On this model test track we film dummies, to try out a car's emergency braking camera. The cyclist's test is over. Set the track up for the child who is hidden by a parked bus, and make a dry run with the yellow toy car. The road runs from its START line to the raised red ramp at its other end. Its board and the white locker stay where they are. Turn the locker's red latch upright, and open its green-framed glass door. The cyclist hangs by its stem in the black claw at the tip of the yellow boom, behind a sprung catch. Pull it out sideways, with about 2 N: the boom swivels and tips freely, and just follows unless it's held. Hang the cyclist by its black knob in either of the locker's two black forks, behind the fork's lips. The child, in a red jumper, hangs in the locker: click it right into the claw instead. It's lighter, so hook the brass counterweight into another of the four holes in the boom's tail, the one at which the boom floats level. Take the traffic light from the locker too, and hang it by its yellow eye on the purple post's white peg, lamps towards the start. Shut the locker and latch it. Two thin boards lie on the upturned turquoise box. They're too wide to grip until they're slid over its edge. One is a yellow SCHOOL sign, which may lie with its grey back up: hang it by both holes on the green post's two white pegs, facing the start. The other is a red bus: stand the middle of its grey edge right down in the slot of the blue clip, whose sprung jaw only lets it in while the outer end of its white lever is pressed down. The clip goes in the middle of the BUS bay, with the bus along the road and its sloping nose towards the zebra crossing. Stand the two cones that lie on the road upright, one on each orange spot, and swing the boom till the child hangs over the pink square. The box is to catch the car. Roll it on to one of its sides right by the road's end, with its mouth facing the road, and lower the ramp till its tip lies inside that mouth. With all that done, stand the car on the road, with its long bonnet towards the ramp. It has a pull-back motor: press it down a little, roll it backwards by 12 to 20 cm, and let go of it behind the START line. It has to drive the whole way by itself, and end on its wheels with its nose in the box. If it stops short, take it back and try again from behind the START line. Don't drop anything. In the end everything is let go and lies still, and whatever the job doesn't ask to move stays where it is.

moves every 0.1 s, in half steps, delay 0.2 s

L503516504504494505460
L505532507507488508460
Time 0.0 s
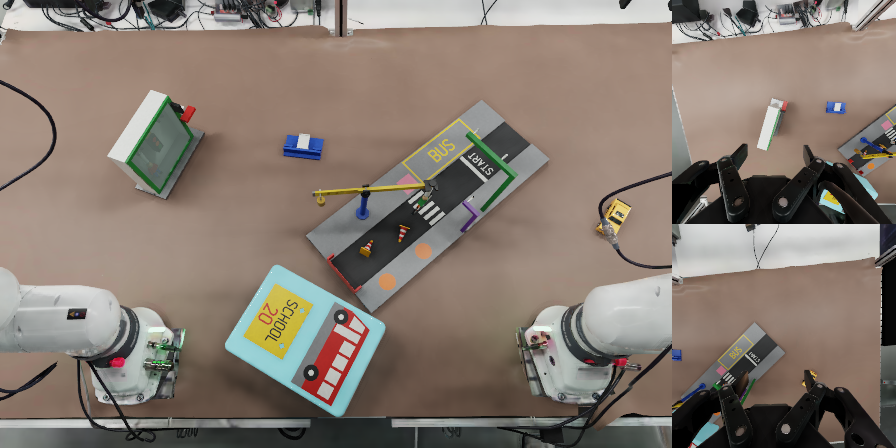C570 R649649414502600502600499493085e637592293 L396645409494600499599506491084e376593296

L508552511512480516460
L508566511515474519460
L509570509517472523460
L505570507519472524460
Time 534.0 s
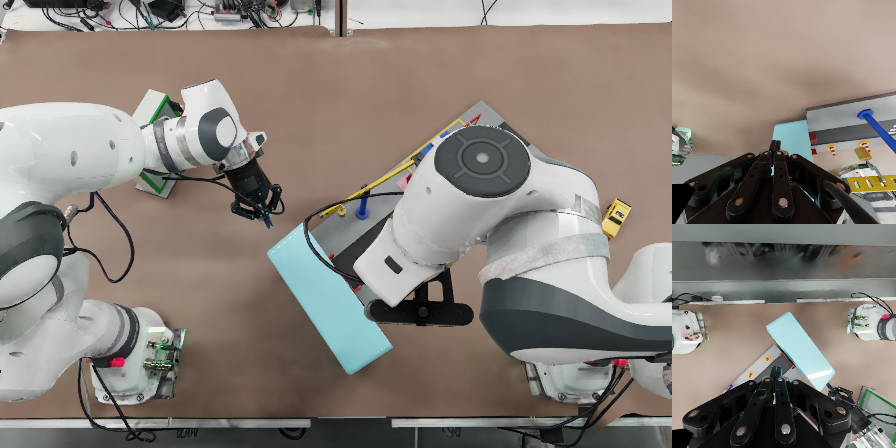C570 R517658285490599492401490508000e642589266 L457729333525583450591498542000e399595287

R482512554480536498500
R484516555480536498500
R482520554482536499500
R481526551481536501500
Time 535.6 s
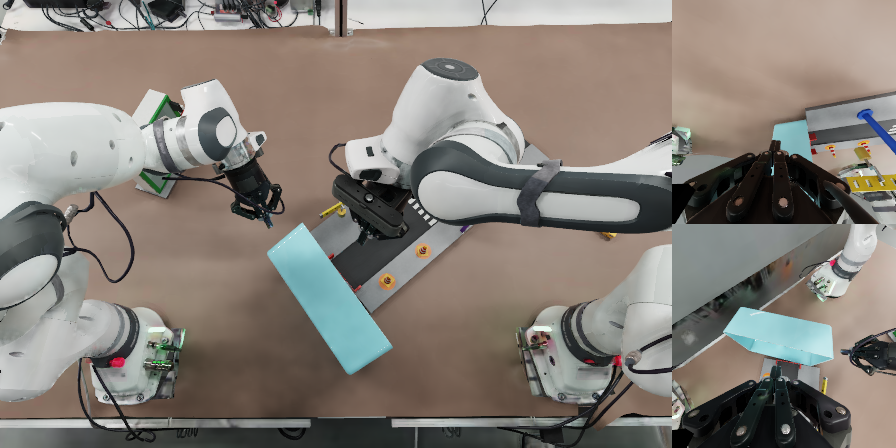C570 R510683309473590467424501565000e629589275 L457729333526583450591498542000e399595287

R507584513498504508500
R505590512498504508500
R506572510499502506500
R508580514499504506500
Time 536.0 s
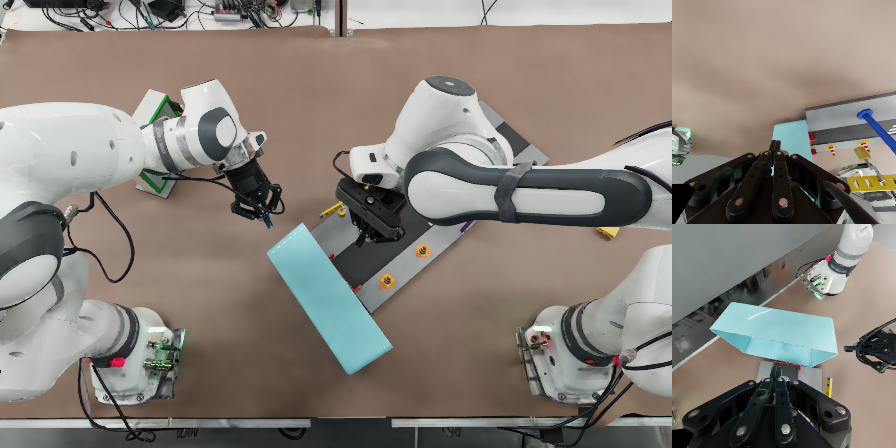C570 R509694310468588465426501568000e625589277 L457729333526583450591498542000e399595287

R506586515498504508500
R508598515497506510500
R511608517495506509500
R510614519496506507500
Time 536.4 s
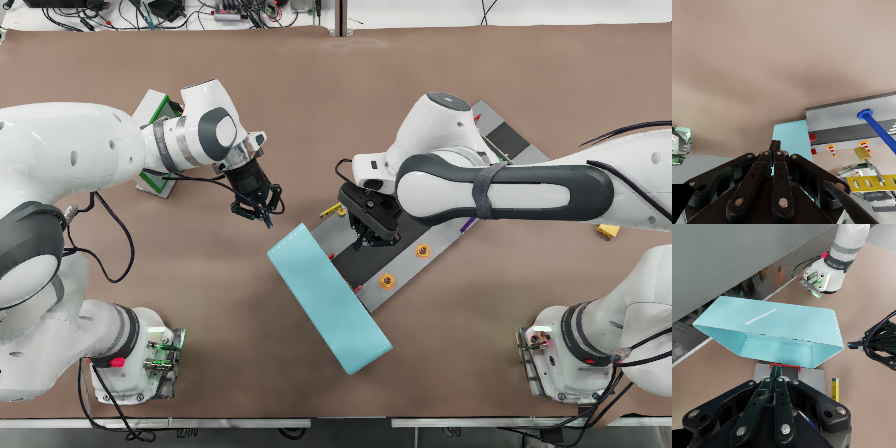C570 R508704311464585463429501570000e620591279 L457729333526583450591498542000e399595287

R510614519496506507500
R511586517
R512584516500504504500
R509584516500504504500
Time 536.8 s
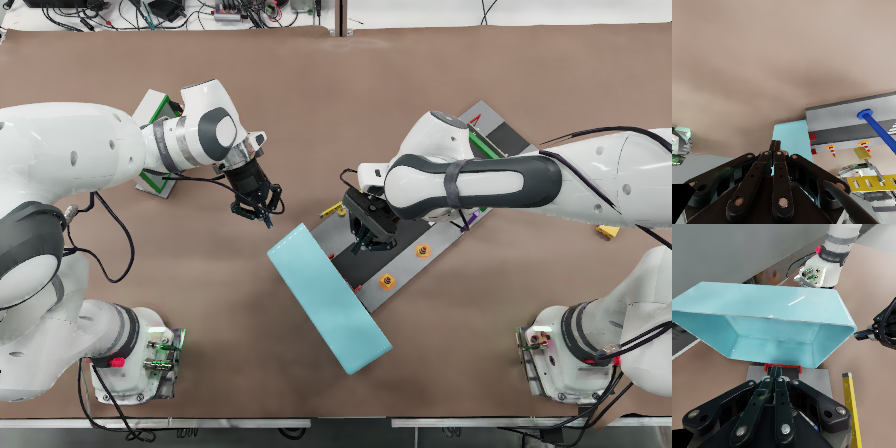C570 R508719313459582460432501573000e612593283 L457729333526583450591498542000e399595287

R507572513502504505500
R508578514502502505500
R507574513502502505500
R504568514503502504500
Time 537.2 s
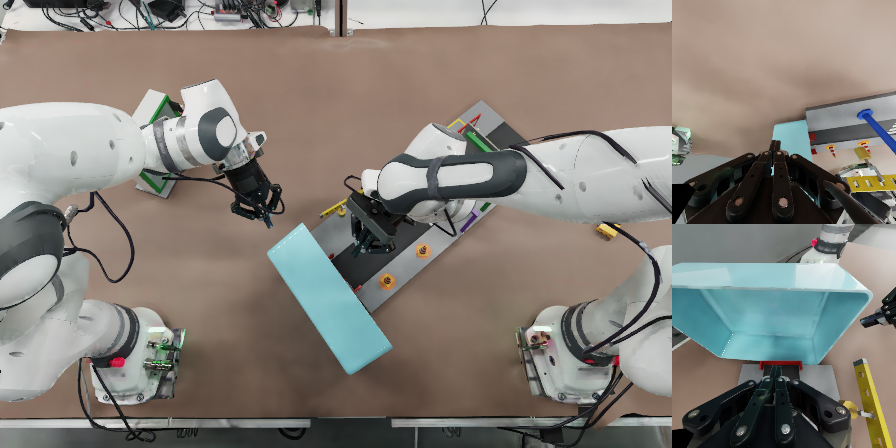C570 R509729314455579459435502576000e606596287 L457729333526583450591498542000e399595287

R504562514504502502500
R503546511
R501538510504500502500
R502532508
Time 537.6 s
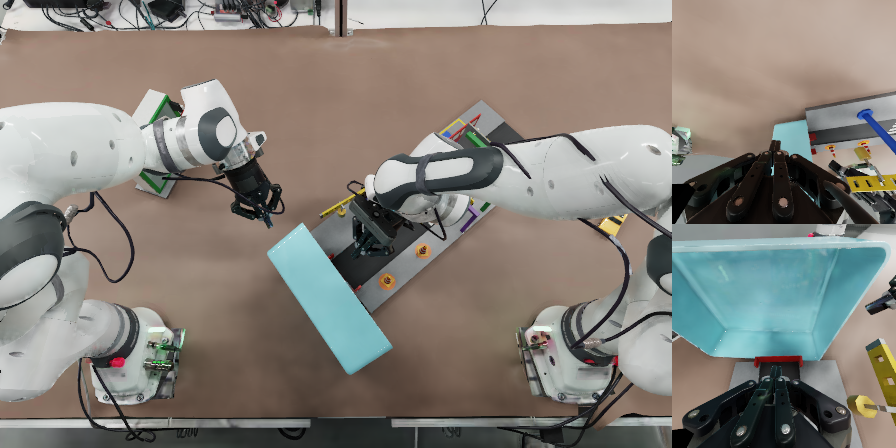C570 R509737316452577458437502577000e601599290 L457729333526583450591498542000e399595287

R505532507
R508532507
R508534507504498500500
R508534507
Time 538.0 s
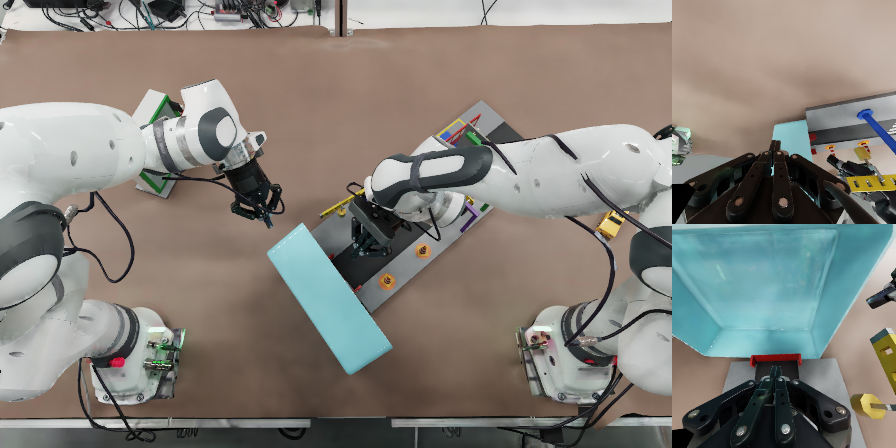C570 R508740316451576458437502578000e598601292 L457729333526583450591498542000e399595287

R508532507504498502500
R509526505
R509520505
R508514502
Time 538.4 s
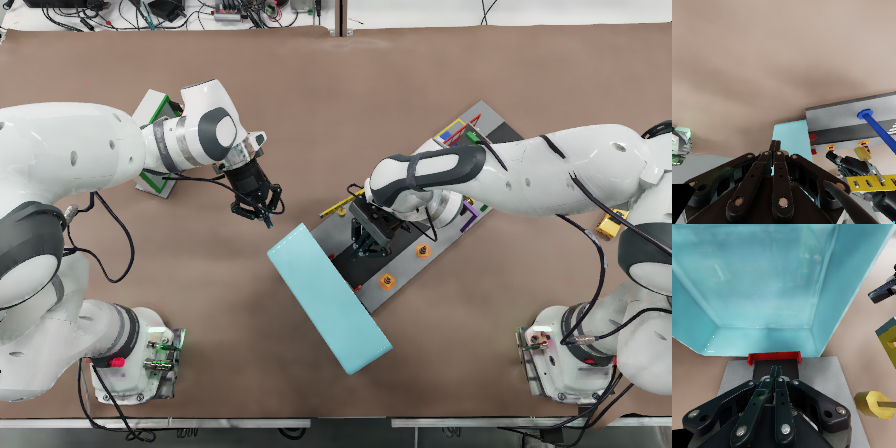C570 R508743317450576458438502578000e597602293 L457729333526583450591498542000e399595287

R509510500
R509510500
R510510499
R510510499
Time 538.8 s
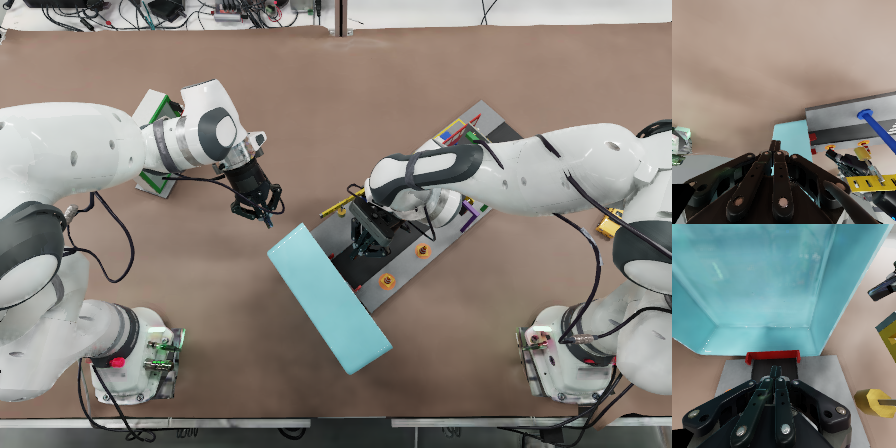C570 R508743317450576458438502578000e596603294 L457729333526583450591498542000e399595287

R509510500
R509508500
R507504499
R505500498
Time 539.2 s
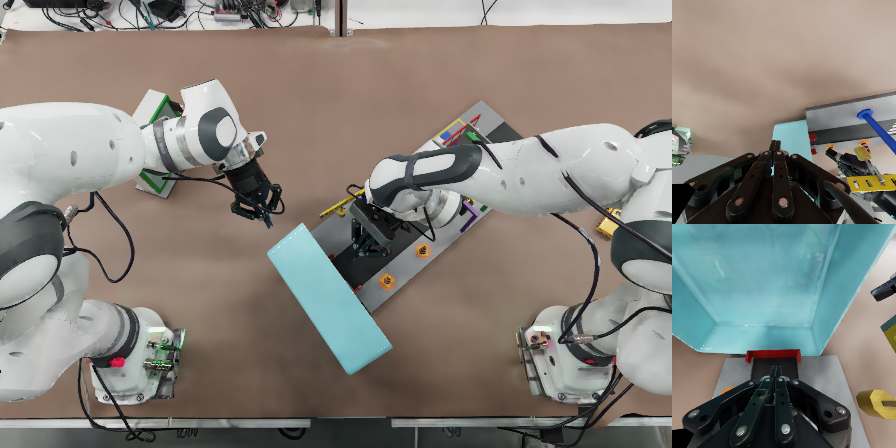C570 R508745317450576459437501577000e596603294 L457729333526583450591498542000e399595287

R505498498
R504498497
R503496499
R503496499
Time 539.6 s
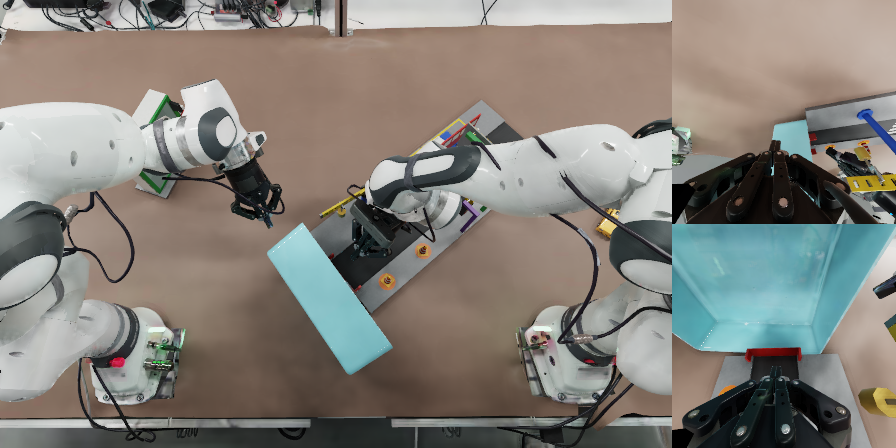C570 R509745317450577459437501578000e596603294 L457729333526583450591498542000e399595287

R501496498
R501496498
R501496498
R500496500
R500494500
R494508485
R488522471
R484536459
R481548451
R478548456
R476548464
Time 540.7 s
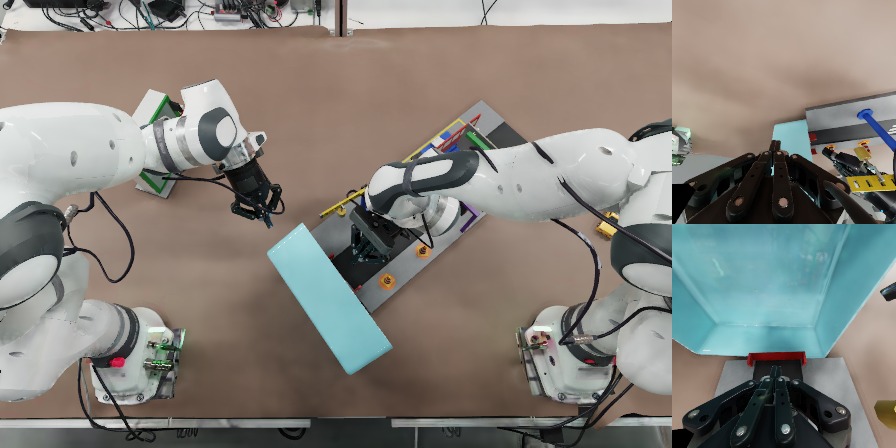C570 R507747312449576459437500578000e595604294 L457729333526583450591498542000e399595287

R473538474
R469528481
R464522487
R462520491
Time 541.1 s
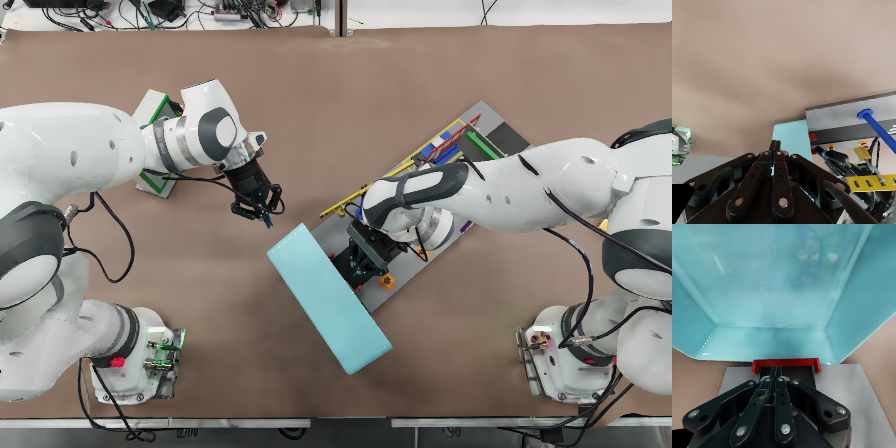C570 R506751306450576459437501578000e592605293 L457729333526583450591498542000e399595287

R462522491
R461526488
R461524488
R460522485
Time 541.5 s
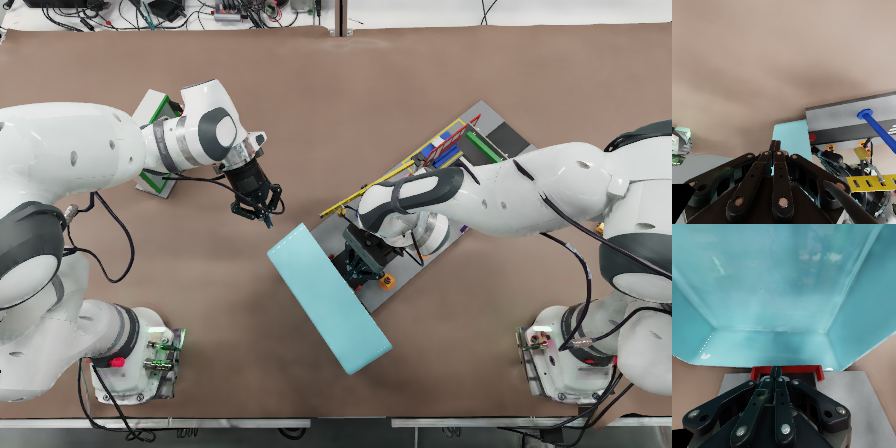C570 R503751305450576459437500578000e591606293 L457729333526583450591498542000e399595287

R460518485
R460514485
R460514485
R460514485
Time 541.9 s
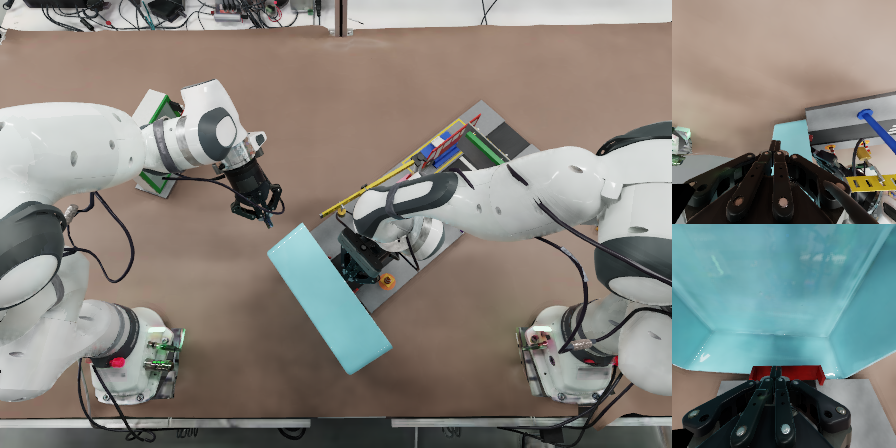C570 R501751302450576459436499577000e590606292 L457729333526583450591498542000e399595287

R462522486
R464530487
R468538492
R472544494
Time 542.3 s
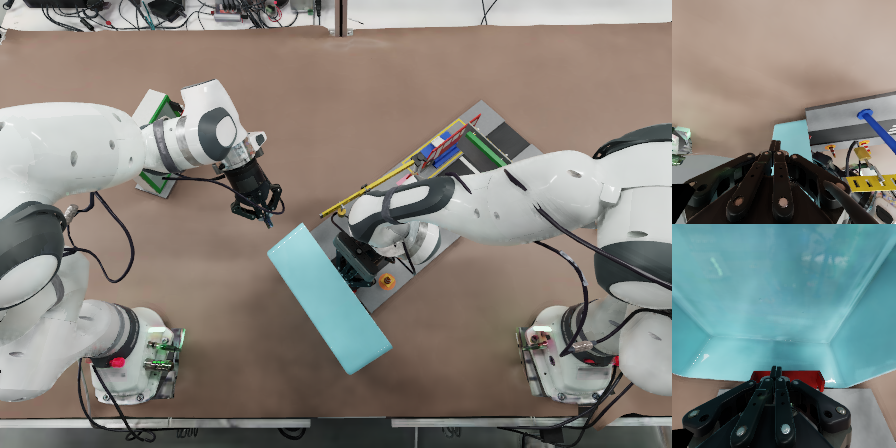C570 R498751300449576459436499577000e589607292 L457729333526583450591498542000e399595287

R472546501
R471544507
R468540512
R465538518
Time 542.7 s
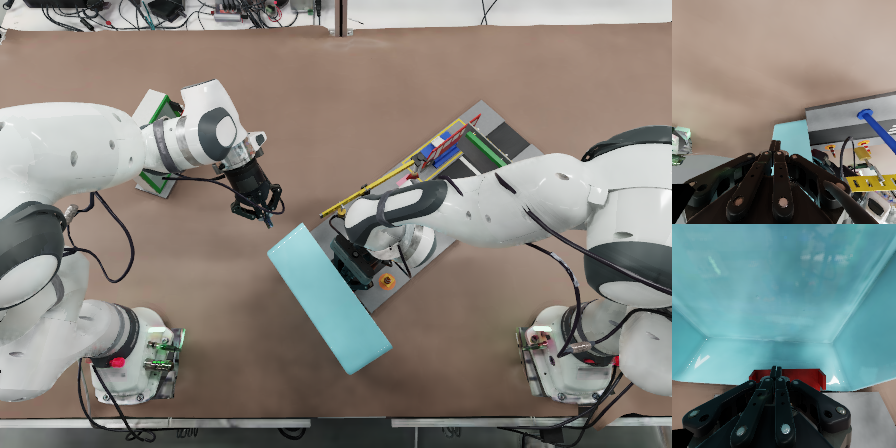C570 R497754300450576459437500577000e587609293 L457729333526583450591498542000e399595287

R466536520
R469534524
R475532521
R479528518
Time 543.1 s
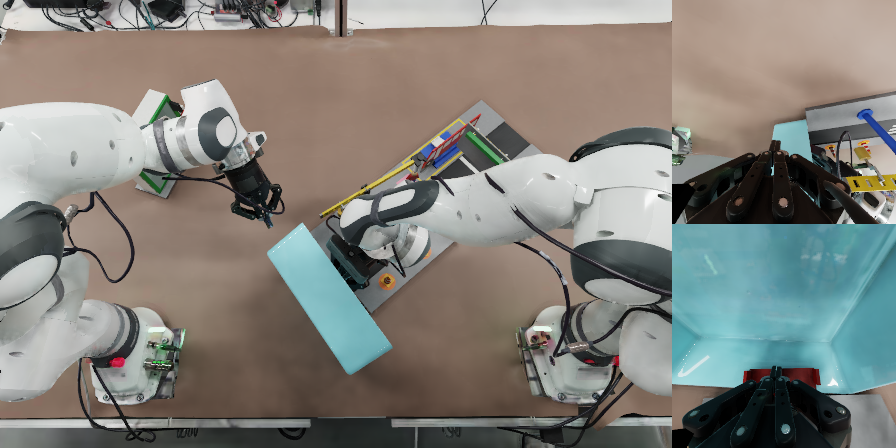C570 R494756301450576459437500578000e585611294 L457729333526583450591498542000e399595287

R483526514
R487522511
R488522509
R488522509
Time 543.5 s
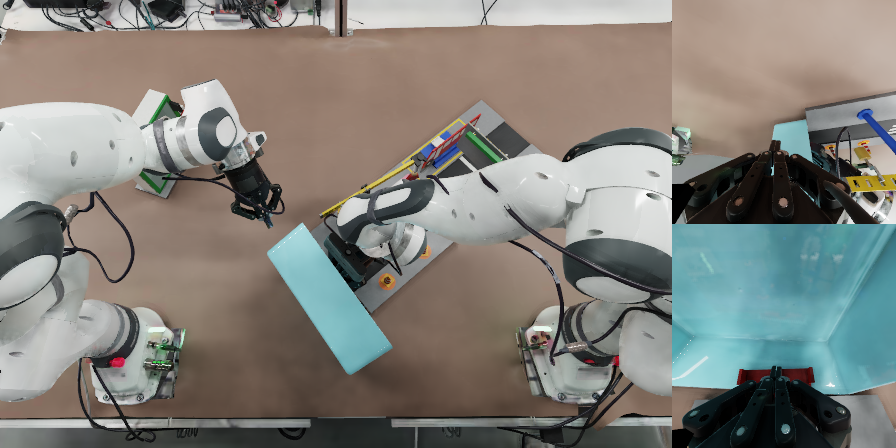C570 R493757302449576459437500578000e583612294 L457729333526583450591498542000e399595287

R500502512
R513480509
R529456509
R542434507
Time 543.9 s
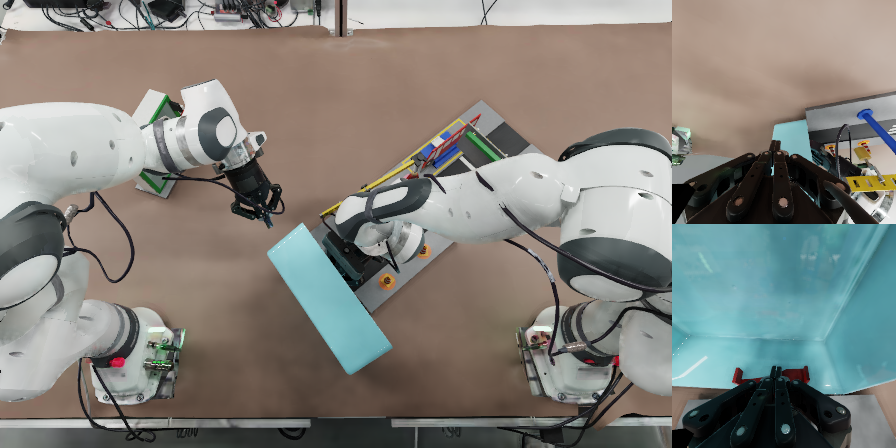C570 R492758304449576460437499578000e583612295 L457729333526583450591498542000e399595287

R551412503
R561398497
R563400493
R565408490
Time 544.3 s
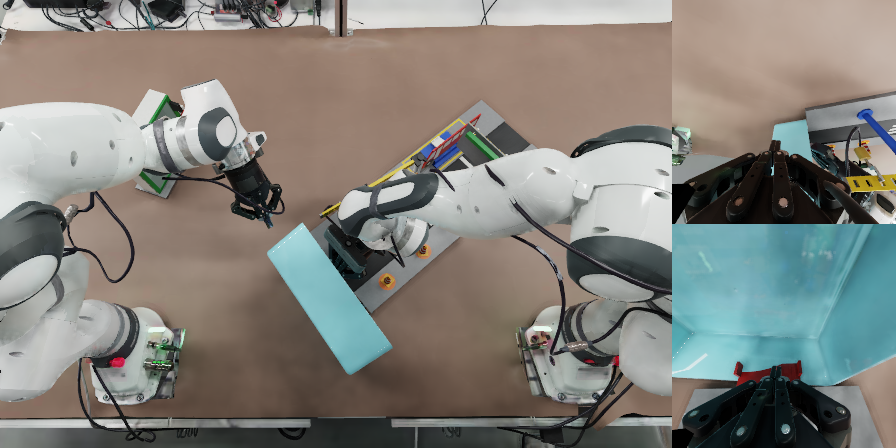C570 R495752308450577460437499578000e587609294 L457729333526583450591498542000e399595287

R553434486
R544456483
R533474481
R527484483
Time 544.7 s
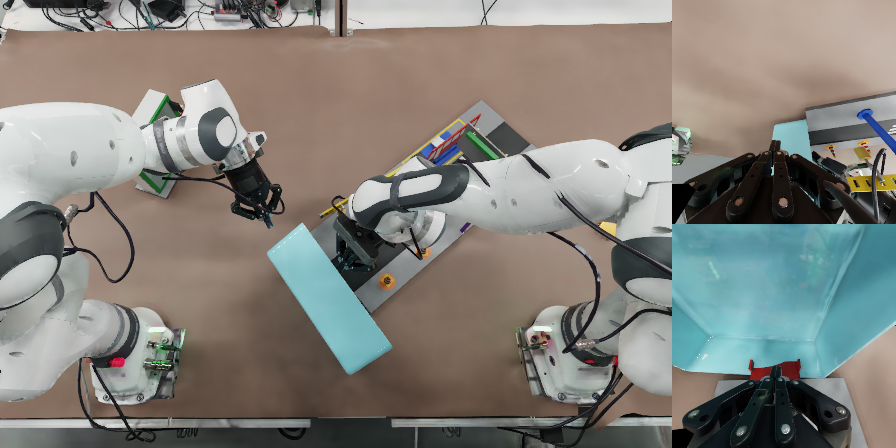C570 R499742308449577461437498578000e594603291 L457729333526583450591498542000e399595287

R524486486
R522484485
R517482489
R514482492
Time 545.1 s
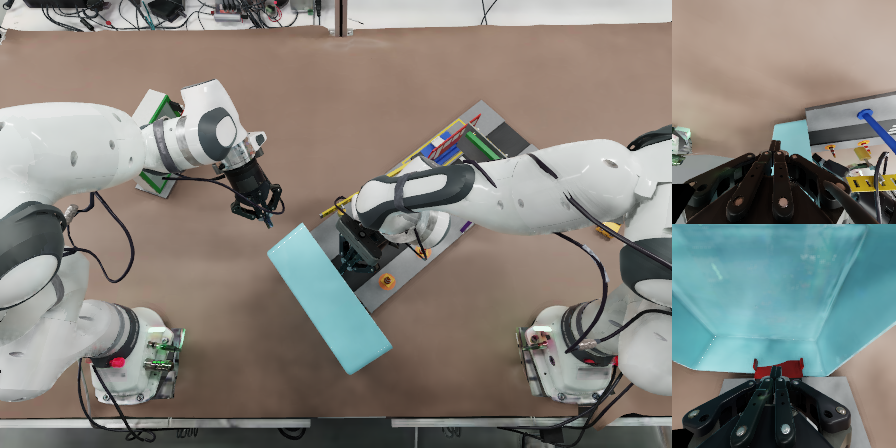C570 R501742307450577460437500577000e596602291 L457729333526583450591498542000e399595287

R509486496
R505492498
hold
R497504501
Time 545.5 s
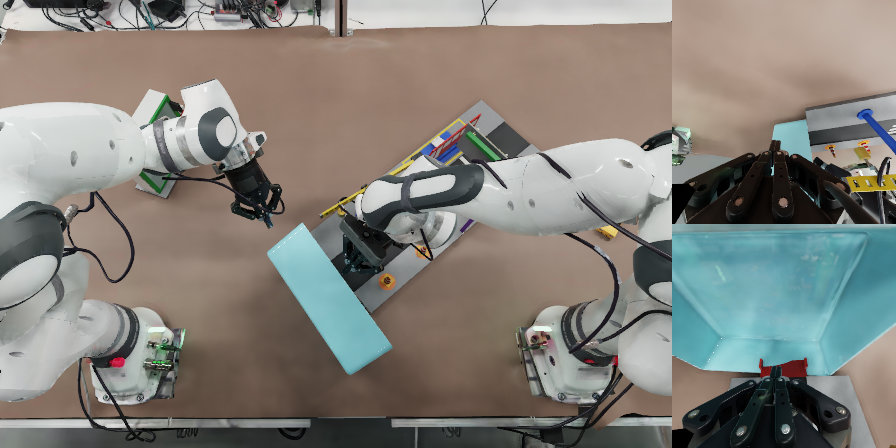C570 R503740306450576459437500578000e598600290 L457729333526583450591498542000e399595287

R495506502
R495506502
R495506502
R495506502
R495506502
R495506502
R495506502
R513486505502510496540
R529466509501518494540
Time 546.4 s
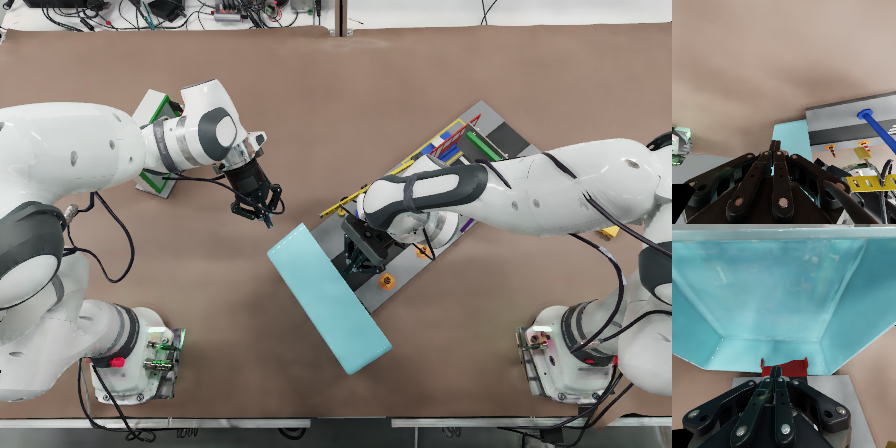C570 R503739306450576459437500578000e599600289 L457729333526583450591498542000e399595287

R551442514503528490540
R573416512506534489540
R586400510507534490540
R591394504507534492533
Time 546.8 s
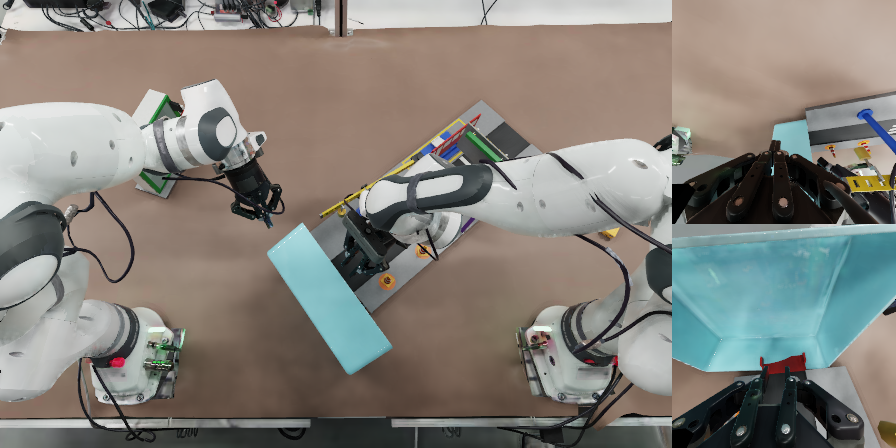C570 R506737309450579464446504584039e603597287 L457729333526583450591498542000e399595287

R590398501507532492520
R590404501507532492508
R588410502505534491500
R587412504505534491500
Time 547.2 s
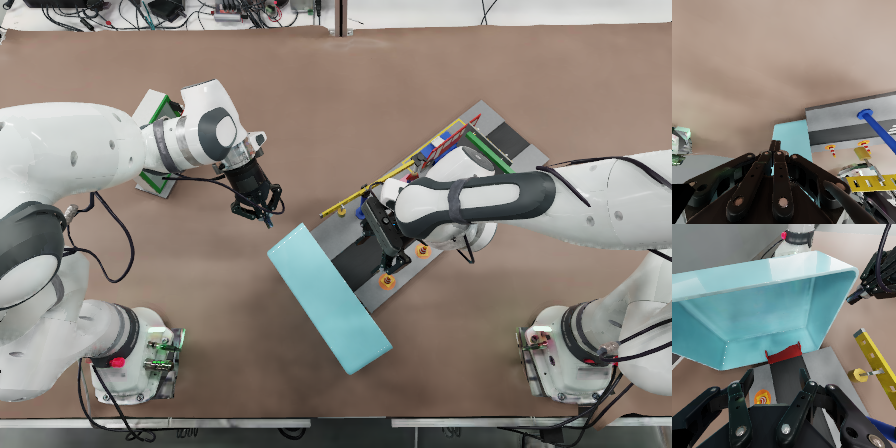C570 R517723311450583474461505592072e619591278 L457729333526583450591498542000e399595287

R586412506507534492500
R585412507506534494500
R585412507507534495500
R584414505507534495500
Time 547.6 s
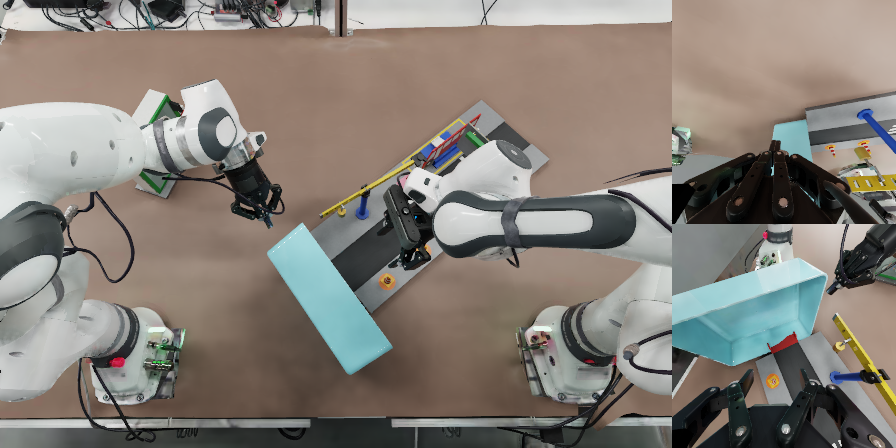C570 R528711314452587485480506598072e637589266 L457729333526583450591498542000e399595287

R583414502506532494500
R582414504506532494500
R587410507506534494500
R591406509507538492500
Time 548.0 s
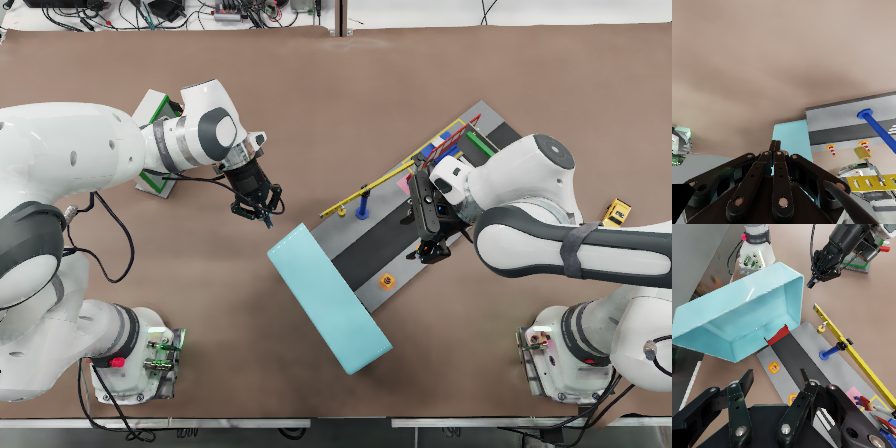C570 R537701315455589492494506600072e649592254 L457729333526582450591498542000e399595287

R593406509507538492500
R591406509508540493500
R587416508508538493500e541590363
R585428507506538494500e526586377
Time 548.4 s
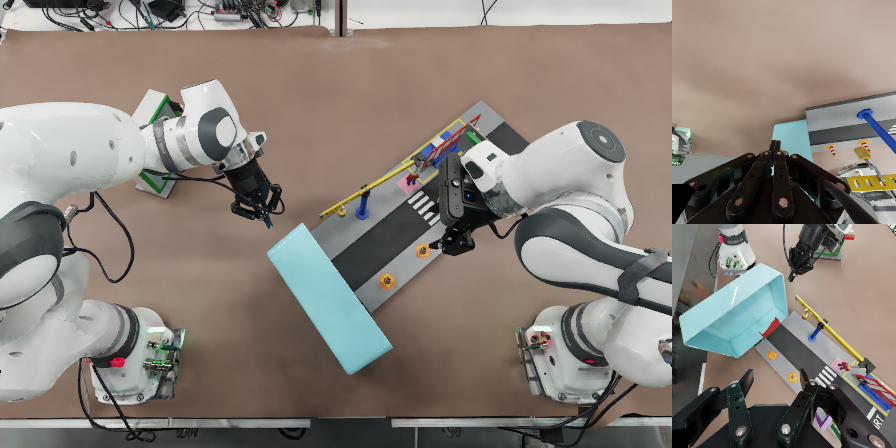C570 R549689318461592501514505599072e658599237 L457729333526582450591498542000e399595287

R584440509506538494500
R583446511504538493500
R578454511502538492500
R577460510501538494500
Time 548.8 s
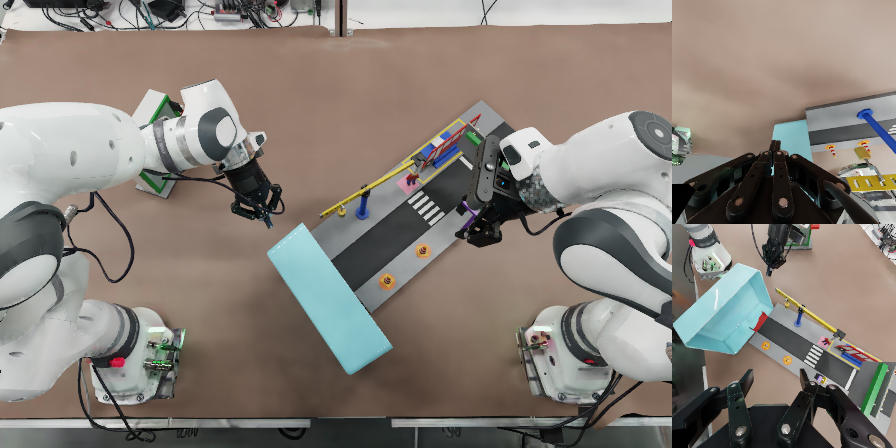C570 R562681320468594509534503594072e660609222 L457729333526582450591498542000e399595287

R569466508501534494500
R564470508500532496500
R564474508500532496500
R566476509499532497500
